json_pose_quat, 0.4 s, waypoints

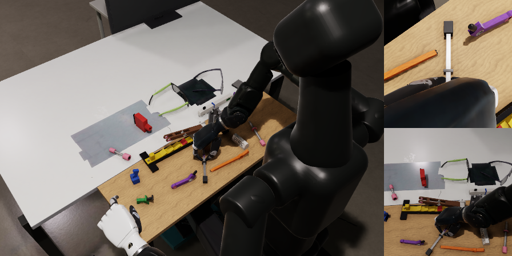R 359 47 3, -41 27 -87, 56 83 -1, 7, tips -30 92 168, -32 127 174, -33 99 117, -52 101 114, -69 103 109. L 276 395 164, 78 -40 -49, 63 45 63, 41, tips -7 82 174, -7 141 186, 6 98 122, 25 101 123, 44 103 122. Camera -267 552 1054, 55 -39 -74, -58 -81 0
{"right": {"position": [0.359, 0.047, 0.003], "rotation": [0.243, -0.287, -0.924, -0.072], "gripper": 0.007, "thumb": [-0.030, 0.092, 0.168], "index": [-0.032, 0.127, 0.174], "middle": [-0.033, 0.099, 0.117], "ring": [-0.052, 0.101, 0.114], "little": [-0.069, 0.103, 0.109]}, "left": {"position": [0.276, 0.395, 0.164], "rotation": [0.499, 0.518, 0.690, 0.086], "gripper": 0.041, "thumb": [-0.007, 0.082, 0.174], "index": [-0.007, 0.141, 0.186], "middle": [0.006, 0.098, 0.122], "ring": [0.025, 0.101, 0.123], "little": [0.044, 0.103, 0.122]}}

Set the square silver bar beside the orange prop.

{"right": {"position": [0.360, 0.048, 0.004], "rotation": [0.242, -0.287, -0.924, -0.074], "gripper": 0.022, "thumb": [-0.030, 0.089, 0.169], "index": [-0.032, 0.130, 0.175]}, "left": {"rotation": [0.498, 0.517, 0.691, 0.089], "gripper": 0.045, "thumb": [-0.007, 0.083, 0.174], "index": [-0.007, 0.140, 0.185]}}
